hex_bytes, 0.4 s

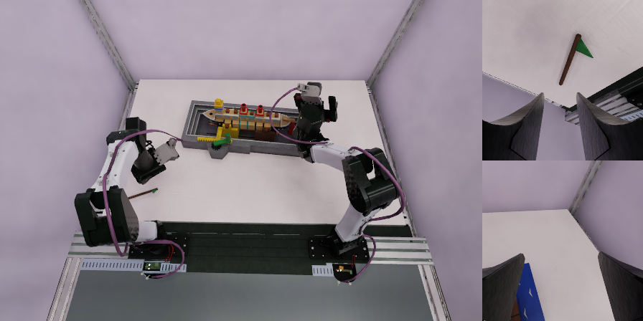R 283 721 632, 48 -3 87, 81 -36 -46, 85. L -362 833 392, -5 99 9, 54 11 -83, 37. Camera 935, -1 88 48, 100 2 0

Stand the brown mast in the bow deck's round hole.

8008008008008008000347927FD89E7CF745922938
